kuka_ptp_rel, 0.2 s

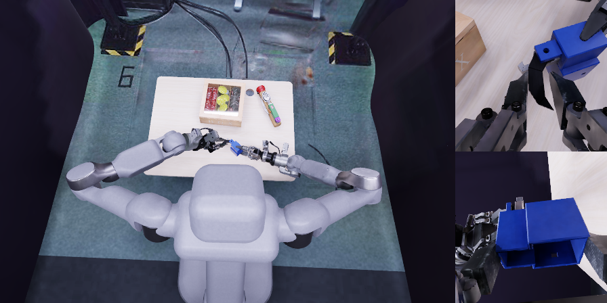R joints -12 32 -75 90 129 -15 -48, 374 -36 119, 25 97 -6, 1 -7 -100, 74. L joints 11 -29 48 -117 -54 26 12, 398 25 145, 28 -71 -65, -91 -41 4, 21. Camera -40 0 1374, 30 1 -95, 4 -100 0

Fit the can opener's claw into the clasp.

R: PTP_REL {A1 0.01, A2 0.02, A3 0.02, A4 0.01, A5 0.00, A6 0.00, A7 -0.06}
R: GRIP(33.7)
L: PTP_REL {A1 -0.04, A2 -0.07, A3 0.08, A4 0.25, A5 0.25, A6 -0.35, A7 0.37}
L: GRIP(26.0)
